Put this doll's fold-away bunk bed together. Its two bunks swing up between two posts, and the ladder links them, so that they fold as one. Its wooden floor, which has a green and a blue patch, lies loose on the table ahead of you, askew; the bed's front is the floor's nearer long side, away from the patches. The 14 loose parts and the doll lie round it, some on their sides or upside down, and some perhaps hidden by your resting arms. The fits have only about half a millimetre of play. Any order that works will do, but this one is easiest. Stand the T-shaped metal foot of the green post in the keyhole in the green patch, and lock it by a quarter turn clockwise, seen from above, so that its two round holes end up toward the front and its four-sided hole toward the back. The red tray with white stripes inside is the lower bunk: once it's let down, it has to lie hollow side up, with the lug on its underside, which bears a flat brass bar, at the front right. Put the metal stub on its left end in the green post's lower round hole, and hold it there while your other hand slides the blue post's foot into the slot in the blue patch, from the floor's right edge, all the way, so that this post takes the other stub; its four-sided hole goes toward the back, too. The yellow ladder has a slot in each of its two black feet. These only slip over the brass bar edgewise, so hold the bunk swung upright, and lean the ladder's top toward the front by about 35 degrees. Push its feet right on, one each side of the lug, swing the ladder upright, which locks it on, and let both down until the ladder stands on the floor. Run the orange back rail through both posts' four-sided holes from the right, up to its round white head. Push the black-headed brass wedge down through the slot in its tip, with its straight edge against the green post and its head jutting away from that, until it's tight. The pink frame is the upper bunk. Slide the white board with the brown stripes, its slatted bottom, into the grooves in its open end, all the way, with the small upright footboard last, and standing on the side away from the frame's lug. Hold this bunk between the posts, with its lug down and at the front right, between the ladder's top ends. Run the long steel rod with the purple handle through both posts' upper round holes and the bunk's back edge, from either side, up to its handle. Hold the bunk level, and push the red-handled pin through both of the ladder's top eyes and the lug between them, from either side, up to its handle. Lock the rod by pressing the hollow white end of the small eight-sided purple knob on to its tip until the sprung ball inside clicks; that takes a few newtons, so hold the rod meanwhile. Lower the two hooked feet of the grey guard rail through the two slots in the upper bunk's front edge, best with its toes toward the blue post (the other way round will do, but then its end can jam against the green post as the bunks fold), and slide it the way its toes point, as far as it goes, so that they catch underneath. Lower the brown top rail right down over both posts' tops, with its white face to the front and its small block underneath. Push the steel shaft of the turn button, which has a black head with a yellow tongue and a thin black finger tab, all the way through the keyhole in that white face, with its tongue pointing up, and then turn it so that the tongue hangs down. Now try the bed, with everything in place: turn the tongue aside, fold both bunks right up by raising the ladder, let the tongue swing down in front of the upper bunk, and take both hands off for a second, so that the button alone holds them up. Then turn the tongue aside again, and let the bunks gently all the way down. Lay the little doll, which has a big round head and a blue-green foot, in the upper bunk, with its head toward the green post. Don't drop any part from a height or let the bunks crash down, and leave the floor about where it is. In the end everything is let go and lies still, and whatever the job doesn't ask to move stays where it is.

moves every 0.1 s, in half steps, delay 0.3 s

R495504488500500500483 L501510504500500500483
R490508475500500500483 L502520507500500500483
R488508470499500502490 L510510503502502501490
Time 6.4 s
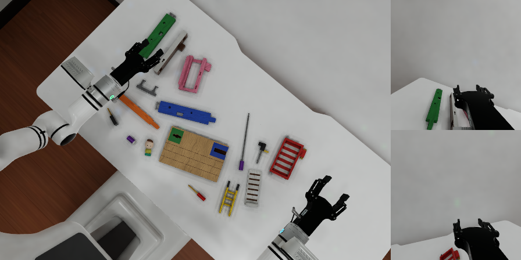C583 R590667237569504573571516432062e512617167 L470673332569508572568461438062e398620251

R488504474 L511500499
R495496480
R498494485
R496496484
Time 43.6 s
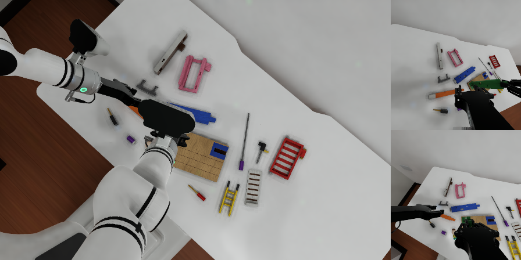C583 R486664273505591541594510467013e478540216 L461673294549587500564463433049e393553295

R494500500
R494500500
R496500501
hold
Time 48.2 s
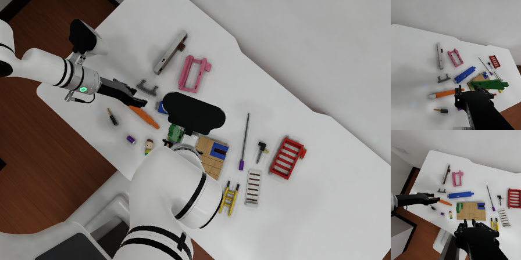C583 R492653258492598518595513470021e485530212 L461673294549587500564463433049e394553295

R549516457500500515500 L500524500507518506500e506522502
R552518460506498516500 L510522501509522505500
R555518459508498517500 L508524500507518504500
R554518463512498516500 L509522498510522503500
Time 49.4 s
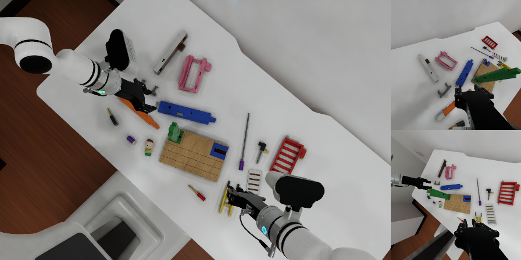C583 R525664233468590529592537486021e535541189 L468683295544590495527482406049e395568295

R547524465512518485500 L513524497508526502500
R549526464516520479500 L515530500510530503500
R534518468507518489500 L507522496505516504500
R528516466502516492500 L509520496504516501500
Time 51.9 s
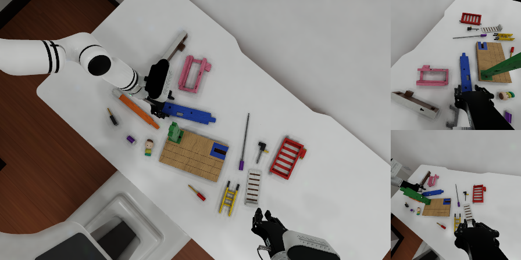C583 R543673219494587550595520475021e549554152 L479704295537593491476500403054e411591286

L504516495
L502510494
L501510496
L502512499
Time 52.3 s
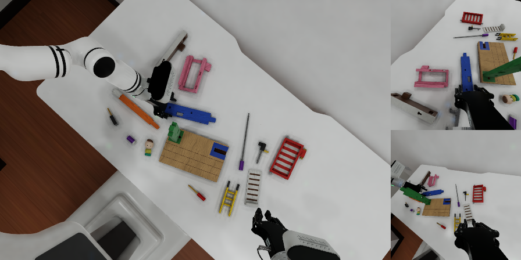C583 R543673219494587550595520475021e549554152 L481707295537592491477500403049e413594284

L501512496
L503508497
L502502499500500500493
L501500498500500500493
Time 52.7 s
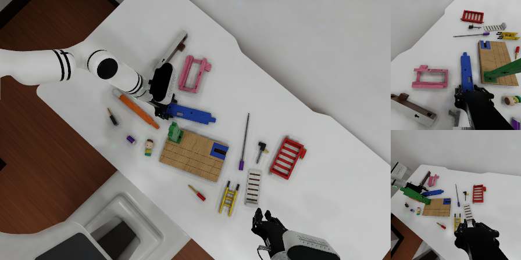C583 R543673219494587550595520475021e549554152 L481709294537592491477499403048e414596282

hold
L496500505
L496500505
hold
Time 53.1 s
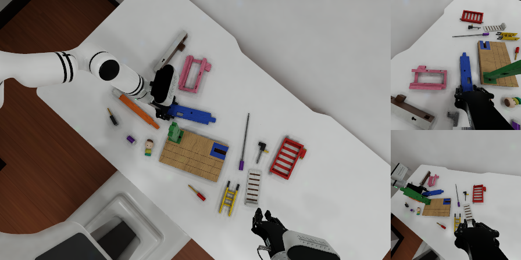C583 R543673219494587550595520475021e549554152 L482709293537592490477499403042e415597282

L498502501500500500460
L500502500500500500460
L500500500500500500463
L501500498500500500463
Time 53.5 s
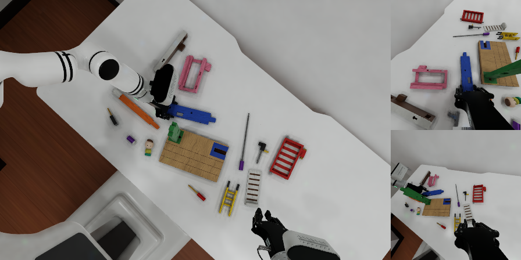C583 R543673219494587550595520475021e549554152 L481709294537592490477499403040e415597282

L501500498500500500463
hold
hold
hold
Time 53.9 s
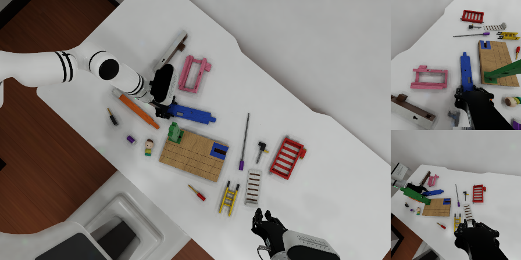C583 R543673219494587550595520475021e549554152 L481709294537592490477499403038e414597282

L502478499503502488490
L505454497506504477490
L481442501508500471490
L465440501507496467490
L440456498503490474490
L427474495496484482490
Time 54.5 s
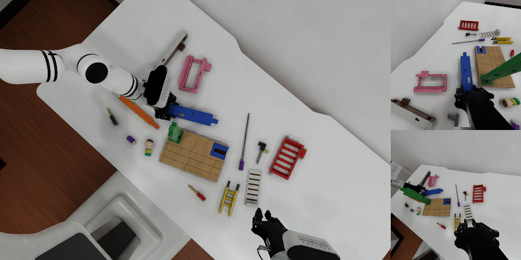C583 R543673219494587550595520475021e549554152 L483703292548588492475505403038e405595284

L424480490494486484490
L454490496494490490490
L447500488493490496490
L444488487494490492490
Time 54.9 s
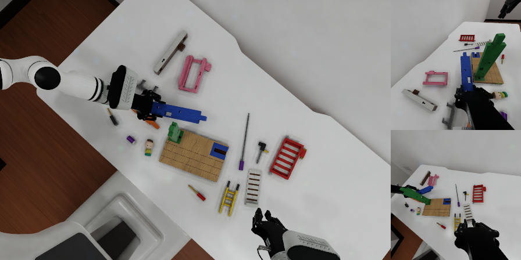C583 R543673219494587550595520475021e549554152 L472694291563577496481511403038e381595281

L424492483489488493490
L451496491491490495490
L454494485493490494490
L447486481494490490490
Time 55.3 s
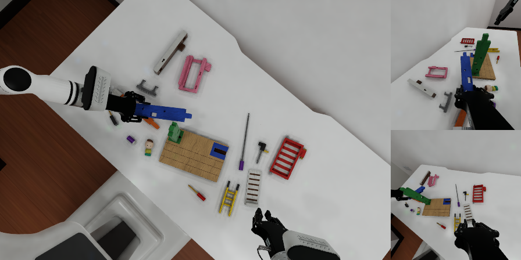C583 R543673219494587550595520475021e549554152 L461692289568573498487508401038e368597271

L431490473491488489490
L460494481494492492490
L472490467497492489490
L476474452503492480490
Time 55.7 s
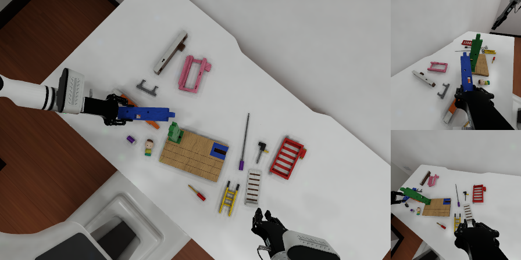C583 R543673219494587550595520475021e549554152 L450690286572569499494505400038e359598260

L470478442501490480490
L501478442505494481490
L530476444511496482490
L540474445513498481490
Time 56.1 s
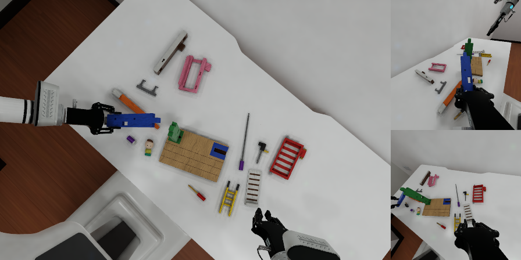C583 R543673219494587550595520475021e549554152 L443687279579562503498507400038e354599246

L544478452517500484490
L550480453518504488490
L556478455518506488490
R486500507491500494500 L557482457521508491490
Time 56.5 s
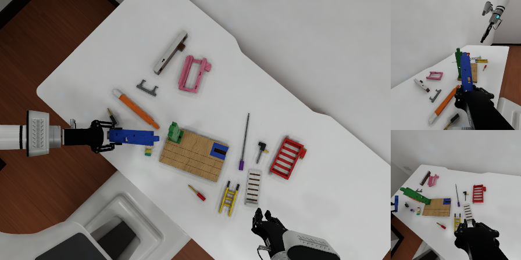C583 R543673219494587550595520475021e549554152 L448682268586551509500517402038e355603229

R473500515485500486500 L561484459522510494490
R467496522489498489500 L550486470518508495490
R457494520485494494500 L545490479518510496490
R445486528483490495500 L548494478521514499490
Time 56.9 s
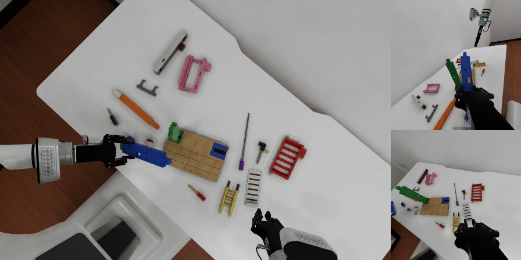C583 R543674220498589546595516474021e548554154 L458679258589544511495533406038e359606220

R442482538487488494500 L545492481517514498490
R446480531490484506505 L545494485519516499490
R441476527491478516505 L552496485523520500490
R463472536497488512500 L543494487517514498490
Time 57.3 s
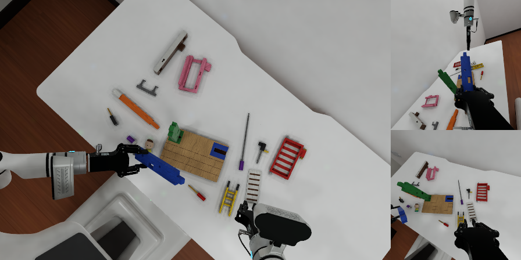C583 R534672225501593536597508476021e547551165 L467678252591542508487546412038e363608217

R475480537502492509500e496496505 L542496491519516499490
R475492514501490513500e524532459 L526500495512512501490e503508528
R472498497498496522500 L535496493516514500490e506510539
R469500498501488527500 L544502489524522502490
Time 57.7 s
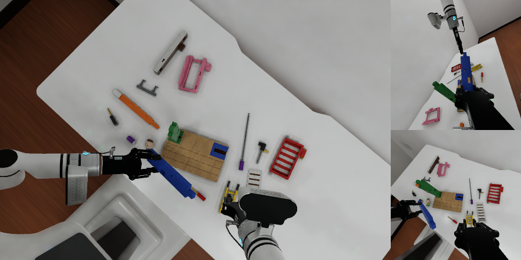C583 R524668230490595530598514489025e542543179 L476678249591541503477557421038e366611220

R469502498504488530500 L556498486527526501490
R470512488502490532500 L555498490527526499490
R467510493504486530500 L555500488525526499490
R464510496506486531500 L549500488521522498490
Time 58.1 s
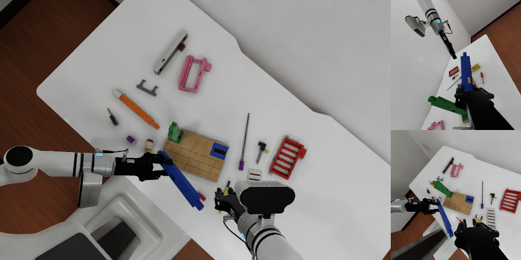C583 R517666233473591531596528503025e547554169 L484678246591542497467567434038e368614228

R461512498508486531500 L540498490518516496490
R463516500506490524500 L522498494509508498490
R466516501504494518500 L509496498e504500518
R472510505505494514500
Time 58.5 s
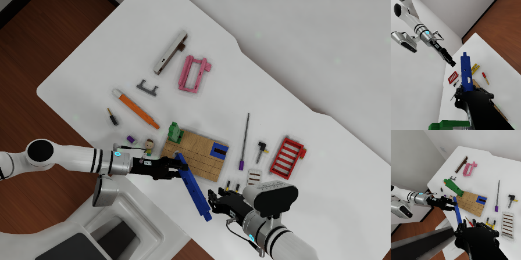C583 R511668232451582530587546517025e548569162 L493679244590543490458577452038e374617236

R481508503504496509500
R484510504
R488510505
R491510504
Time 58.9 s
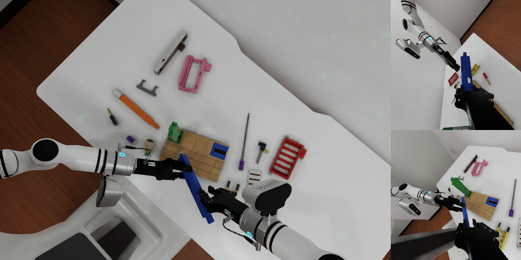C583 R505670233440574530580555523025e545579163 L495679243590543489457578455038e375617239

R491512502
R491512502
R496506501
Le499498510
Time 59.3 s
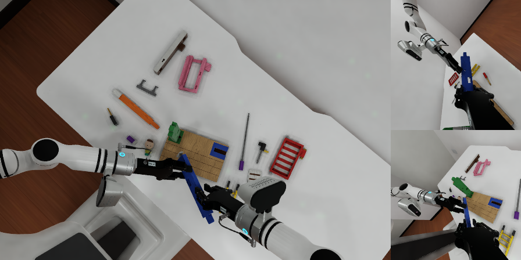C583 R503672234439573530579556524025e544581164 L495678243590543489457578455038e375617239

Le499498510
hold
hold
hold
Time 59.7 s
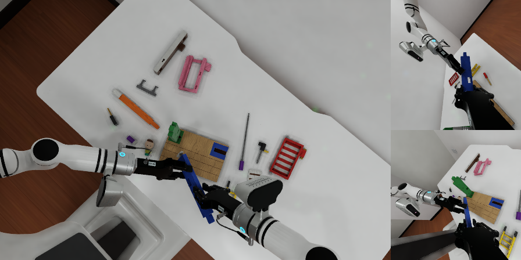C583 R502673234439573530579556524025e544582165 L495678244590543489457578455038e375617239

R493508502
R486516507
R488512505
R490510506
R490512506
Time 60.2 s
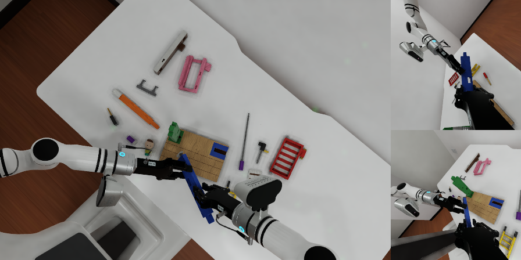C583 R501674234439573530579556524025e544583165 L495678244590543489457578455038e375617240

R486512505
R490510506502498501495
R490510506500498500495
R493506504
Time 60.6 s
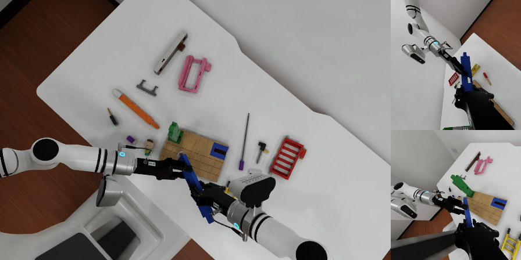C583 R499677235439573530579556524025e543585167 L495678244590543489457578455038e375617240

R495502503
R498502501
R496502501502500501495
R496502501502500501495
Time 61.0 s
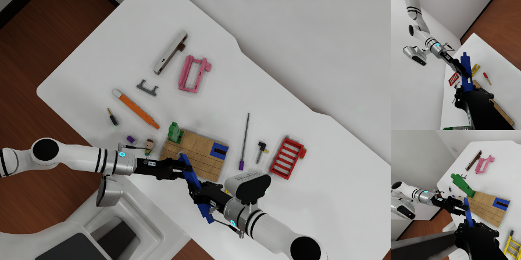C583 R498678236439573530579556524021e542586168 L495678244590543489457578455038e375617240

R496502501500500500482
R498500501500498500484
R499500502500498500490
R499500502500500500489
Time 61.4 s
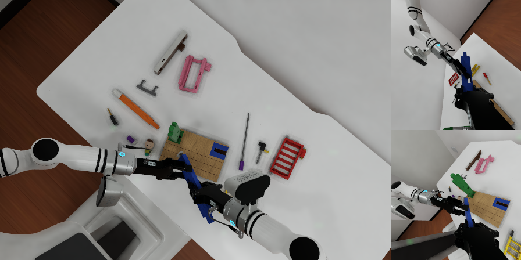C583 R497679236439573530579556524014e542586168 L495678244590543489457578455038e375617240

R500500500500500500489
hold
hold
hold
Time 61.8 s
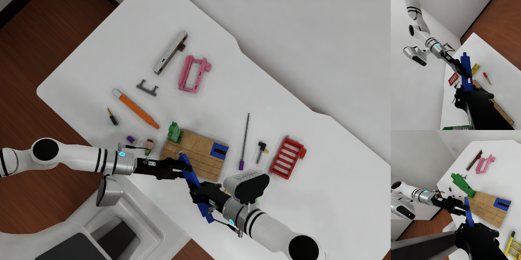C583 R497679236439573530579556524012e542587168 L495678244590543489457578455038e375617240

L502500499500500500514
L502500499500500500507
L501500498500500500505
hold
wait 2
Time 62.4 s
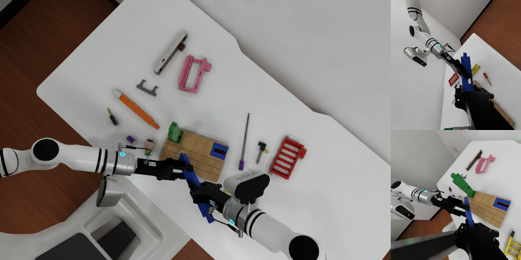C583 R497679236439573530579556525012e542587168 L495678243590543489457578455045e374617240

L478492504500500500505
L457482507500500500505
R501508488507496496490 L444474522501498504500
R504514476514492493490 L442468536502496509500
R506516469512494493490 L448470538504496509500
R508518469513494491490 L457470544505496512500
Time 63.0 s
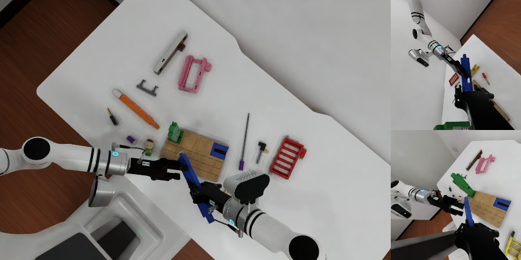C583 R497679236439573530579555526012e542587167 L490675244590543488457578455049e370614241

R507518467515492492490 L465466553507494514500
R508520465515492492490 L470460566510494515500
R504512476510496494490 L481470553514498510500
R504512476510496494490 L483474564510494515500
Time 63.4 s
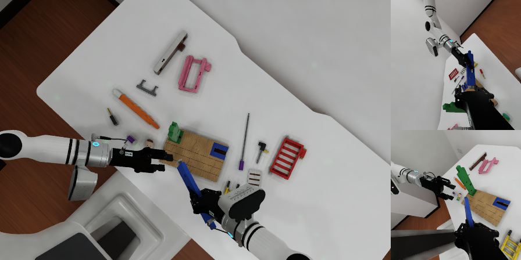C583 R498683230441573534580547537012e542589160 L481669251587549492454573450049e362603254

R507516473515492490490 L481466563504490518500
R506522462515492490490 L478460573505490518500
R504512476507496496490 L486474544505494512500
R506518469510496492490 L483482547502492517500
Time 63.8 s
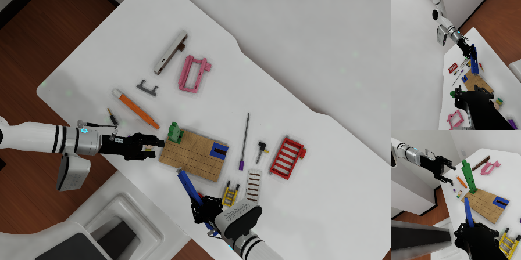C583 R499686225443573538580539545012e541591152 L476664260581558497449569450049e369583281

R509524459521488485490 L471486554495486528500
R502520461511494491490 L489480549504492518500
R505518466513496491490 L491494539500490516500e548440515
R509522459521488485490 L479512540489484524500
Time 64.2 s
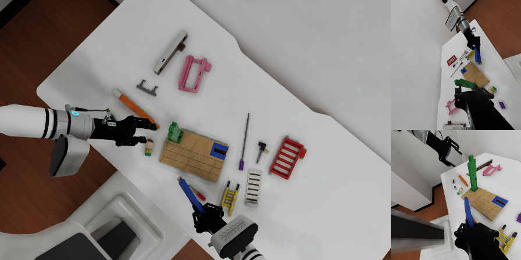C583 R500689219446573543579527554012e538593144 L470660270572569502443561445049e377567290

R506538439519488484490 L484518558486482521500
R504536447519490484490 L488524559483480516500
R499524465510496492490 L491518539489486509500
R498522483 L497516528491490504500
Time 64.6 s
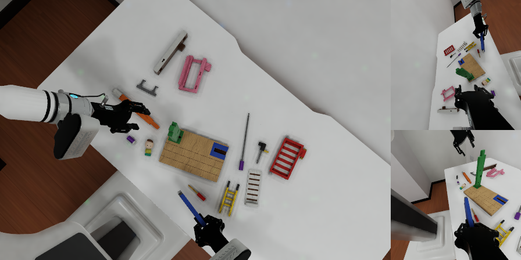C583 R502694210450572548576511564012e533596134 L466661278559580505441548435049e387553293

R502524494502500499490 L491524525488488505500
R499524496 L491524526488488505500
R497520497502500499490 L495518519491492504500
R499512498 L498512514495494503500
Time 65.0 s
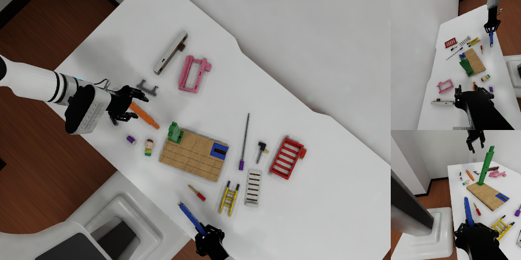C583 R503700204452571551574502567012e527600129 L464666287553585503445537425049e391550294

R497510497 L499510510496496501500
R500510500 L500510508494496500500
R499512502 L497510510495494503500
R499510504 L498510508495494503500
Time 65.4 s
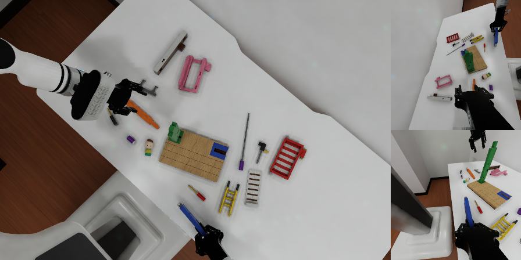C583 R503703203453571552574500567012e525603130 L462670291551586501449531420049e392552294

R499510504 L502508509496496501500
R499508502 L499508510496496501500
R499504502 L499504504
hold
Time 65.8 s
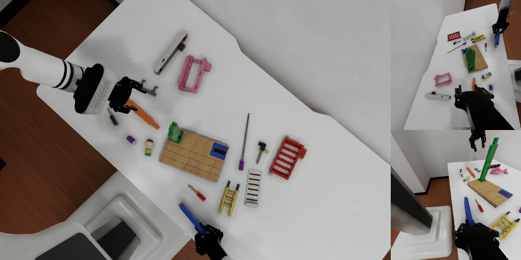C583 R503706203453571552574500567012e524605131 L462672293549587500452528417049e393553294

hold
hold
R501500502
R501502502
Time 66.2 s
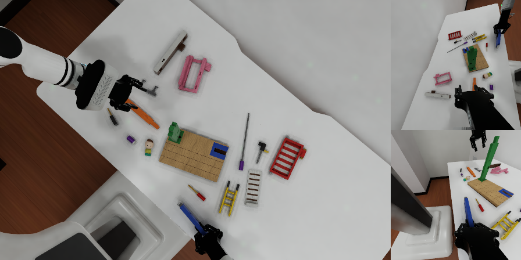C583 R502707203453571552574500567012e523606132 L462672294549587500453526416049e393553295

R501506502
R499508502
R499508502
R499506502
R501504502
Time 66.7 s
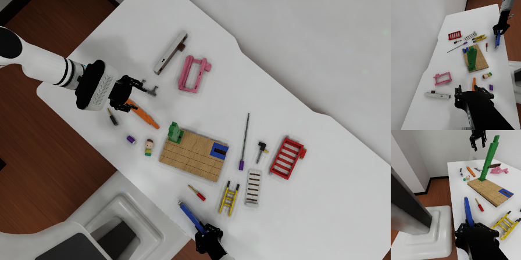C583 R503708203453571552574500567012e523606133 L462672294549587500453526416049e393553295

R501504502
hold
hold
hold
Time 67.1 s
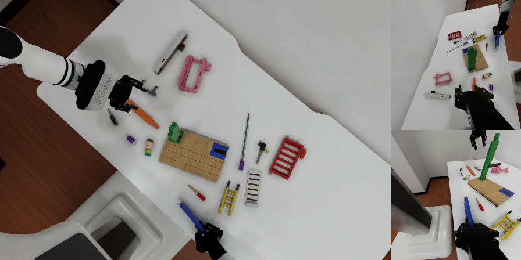C583 R503709204453571552574500567012e523607134 L462672294549587500453526416049e393553295

hold
R500500500500498500514
R500500500500498500505
hold
hold
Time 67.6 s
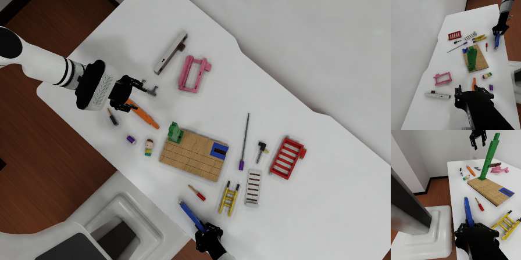C583 R503709204453571552574500567012e523607135 L462672294549587500453526416049e393553295

hold
hold
hold
R510482486500500500507
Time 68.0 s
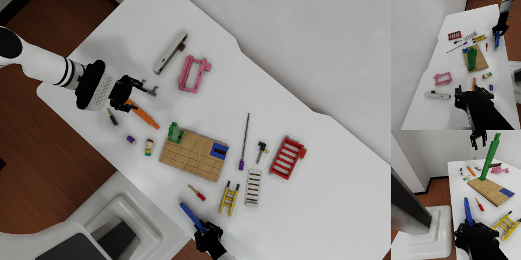C583 R503709204452571552574500568017e523607134 L462672294549587500453526416049e393553295

R521466475500500500507
R523440477500500506500
R517416492503500513500
R499408525504502518500
R485412548502504523500
R497436549496512522500
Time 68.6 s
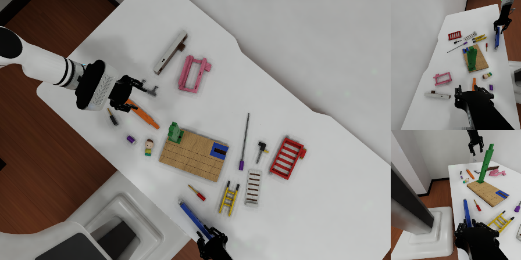C583 R505699201450569552574503567023e526602131 L462672293549587500453526416049e393553295

R521464539489524518500
R534486528486528513500
R538496521485530510500
R543504516485530508500
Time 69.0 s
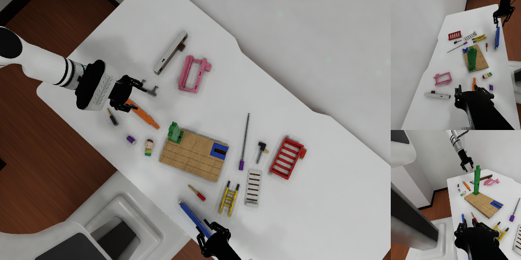C583 R505684209444561556578517560023e531597130 L462672293549587500453526416049e393553295

R544508512485532508500
R548514515486534505500
R549514517487534501500
R550516522488534497500
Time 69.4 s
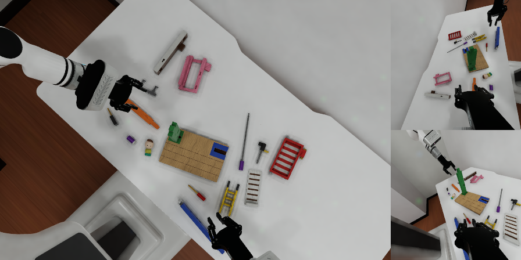C583 R513683214452563561588529539023e532595130 L462672293549587500453526416049e393553295

R553516527488532492500
R554516531489530489500
R556514538490530483500
R554514539489528478500
